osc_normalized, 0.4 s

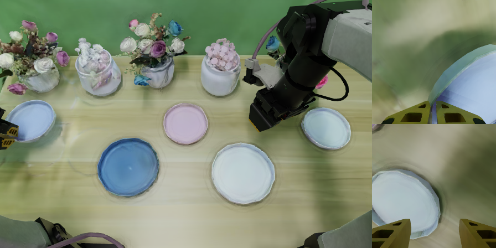R 277 -158 98, -10 19 -98, 53 -82 -22, 40. L 246 410 59, 24 -11 -96, 90 -35 27, 2. Camera 1 2 589, 48 2 -88, 3 -100 -1

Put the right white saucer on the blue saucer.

[-0.117, -0.051, -0.192, 0.006, 0.081, 0.076, 0.15, 0.000, 0.000, 0.000, 0.000, 0.000, 0.000, 1.00]
